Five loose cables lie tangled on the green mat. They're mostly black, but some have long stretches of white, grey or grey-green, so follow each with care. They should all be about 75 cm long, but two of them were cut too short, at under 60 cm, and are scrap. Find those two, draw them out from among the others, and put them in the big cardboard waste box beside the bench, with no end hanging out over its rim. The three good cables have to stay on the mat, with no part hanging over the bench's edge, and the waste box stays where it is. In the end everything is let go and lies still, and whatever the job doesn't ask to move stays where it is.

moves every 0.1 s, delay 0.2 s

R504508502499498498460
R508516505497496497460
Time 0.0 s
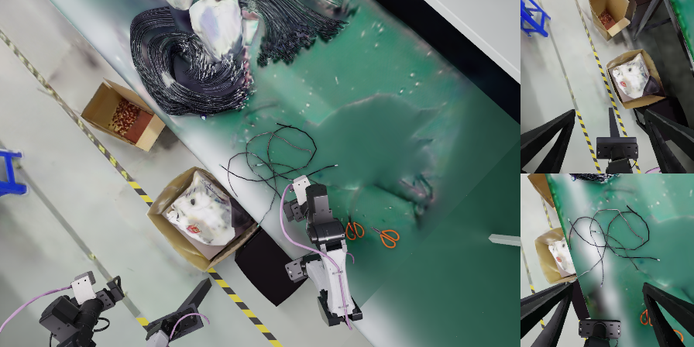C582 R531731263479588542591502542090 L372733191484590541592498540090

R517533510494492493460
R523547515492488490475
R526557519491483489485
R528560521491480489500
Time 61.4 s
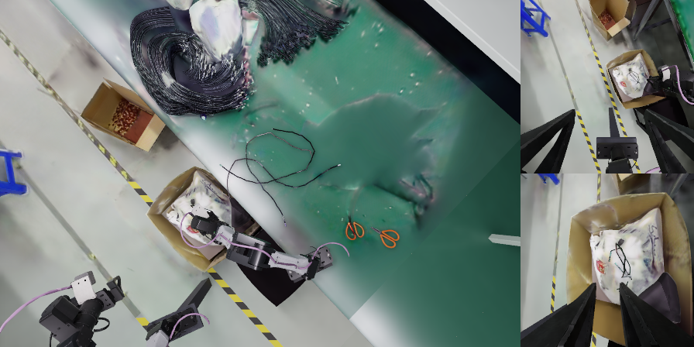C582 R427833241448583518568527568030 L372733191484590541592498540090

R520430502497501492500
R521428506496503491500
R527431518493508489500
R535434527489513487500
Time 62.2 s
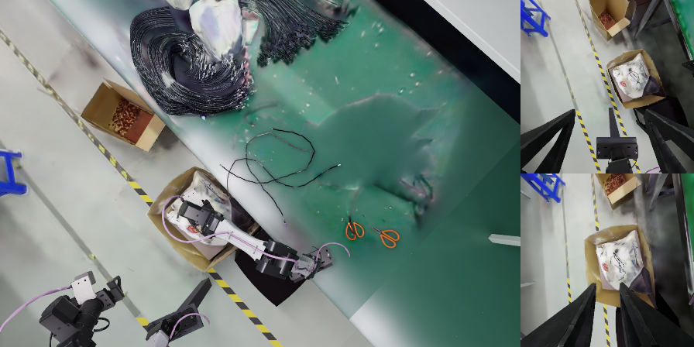C582 R430782253453586519576529558030 L372733191484590541592498540090

R567541540478533471500
R564546534480532472500
R555538525485528475500
R548528520489524479500
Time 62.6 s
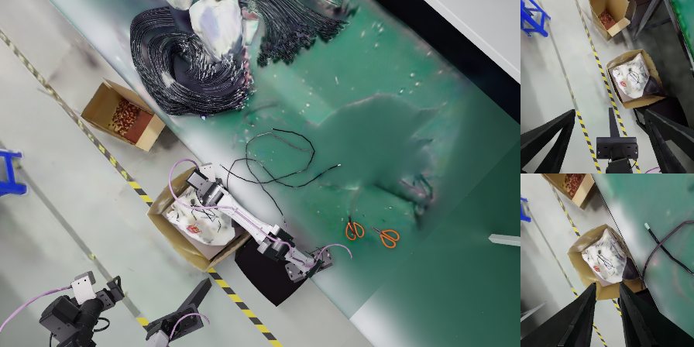C582 R447779277475595517595521521030 L372733191484590541592498540090

R538520512492518482500
R532517506494514485500
R525515498494509487500
R521514494495506489500
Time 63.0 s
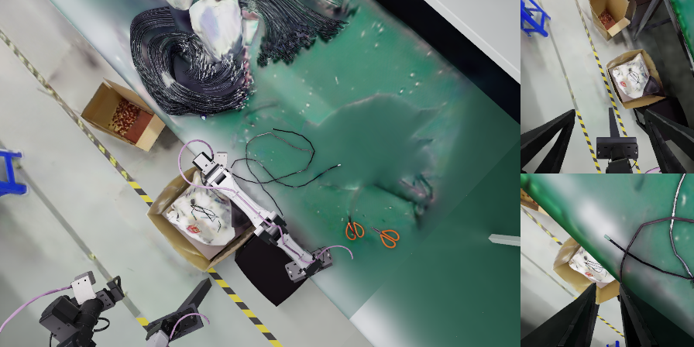C582 R457785288491599513599510497030 L372733191484590541592498540090

R516512493496503491500
R514511494496502492500
R513511494497502492500
R513511494497502492500
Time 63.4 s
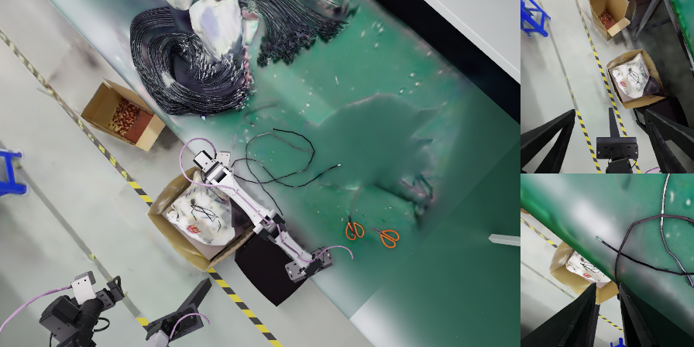C582 R459786288495599511600506492030 L372733191484590541592498540090

R510510495497501494500
R508509497498501496500
R504506498
R502503499
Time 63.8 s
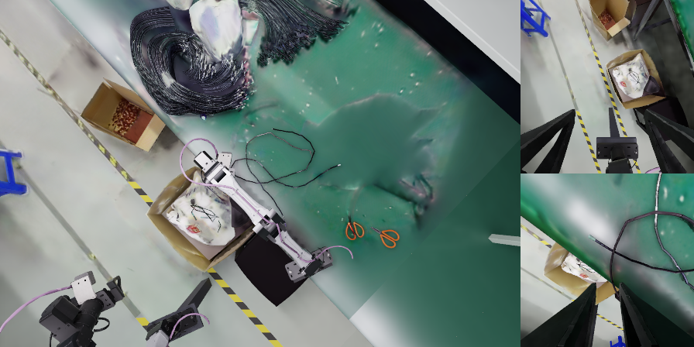C582 R461788287499600509600501491030 L372733191484590541592498540090

hold
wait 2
R500513500500501500500
R500524499
R500528500500503501500
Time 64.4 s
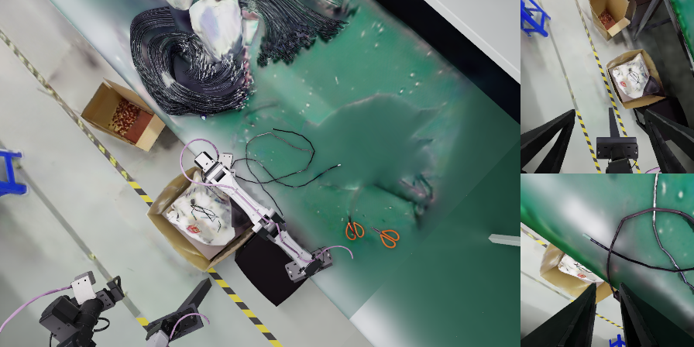C582 R463789286502600508600499490030 L372733191484590541592498540090

R495517505503503504500
R491503509506502506500
R490498509506501506500
R491496508505501506500
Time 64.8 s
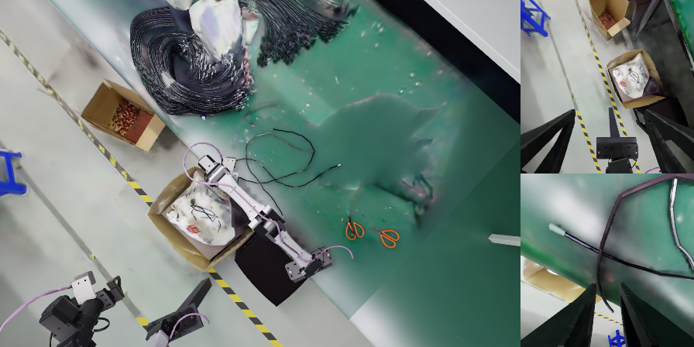C582 R465802284507600503599494489030 L372733191484590541592498540090

R492494508505501505500
R493495506504501504500
R493498506504500504500
R494501507504500504500
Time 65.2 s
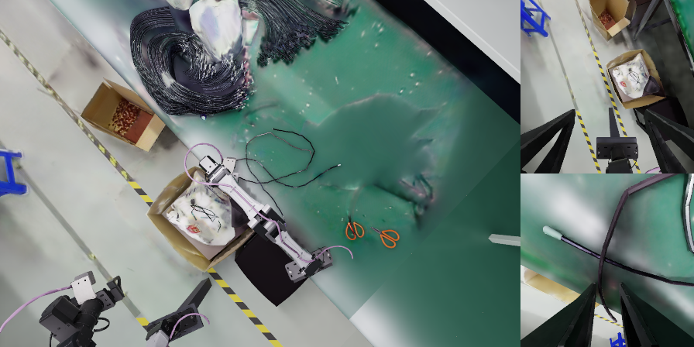C582 R465805284506600505599495488030 L372733191484590541592498540090

R494504507504500504500
R494505507503500504500
R493505507503500503500
R493505506503500503500
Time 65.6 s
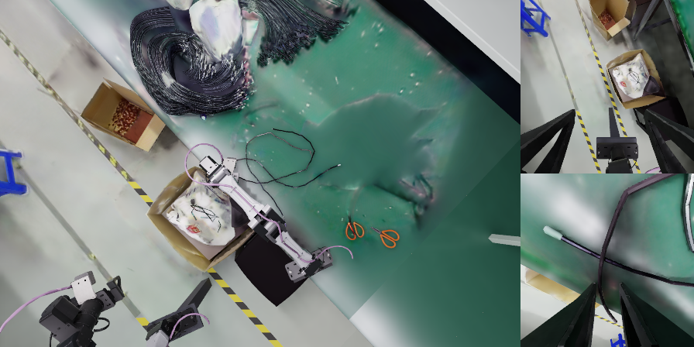C582 R465805284505600505599496488030 L372733191484590541592498540090

R493504506503500503500
R493505507503500503500
R494505507503500503500
R493504507503500503500
R493504507503500503500
R493504506503500503500
R494504507503500503500
R494504507503500503500
R494504507503500503500
R493504506503500503500
R493504506503500503500
R493504506503500503470
R494504507503500503470
R498504504502500501490
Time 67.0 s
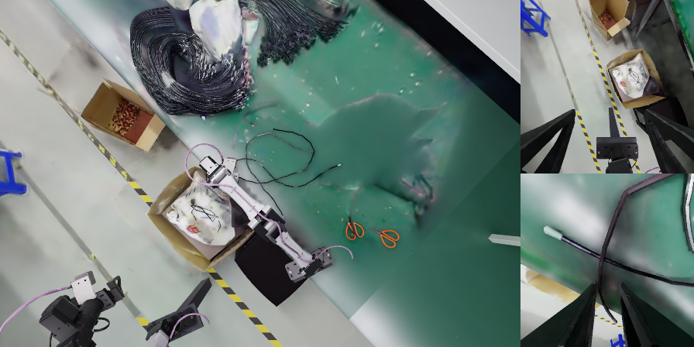C582 R464805285504600506599497488020 L372733191484590541592498540090

R502504501
R502504501
R502504501
R502504501
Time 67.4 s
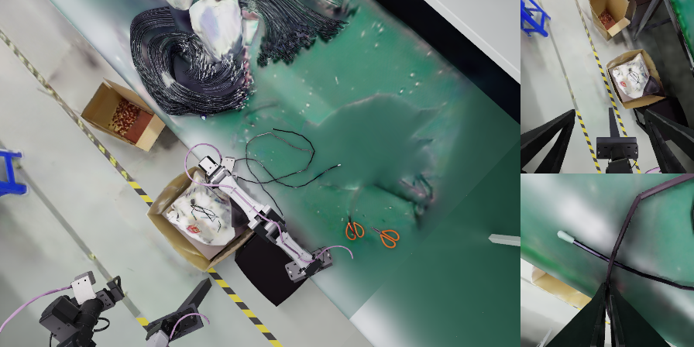C582 R463805286501600508599500488004 L372733191484590541592498540090

R502504501
R501504501
R501504501
R502504501
R501504501
R501504501
R501504501
R502504501
R502504501
R501504501
R501504501
R501504501
R503497503500496499497
R505491505500492498497
R507489508500485498497
R510488510500480497497
R508488508499482498497
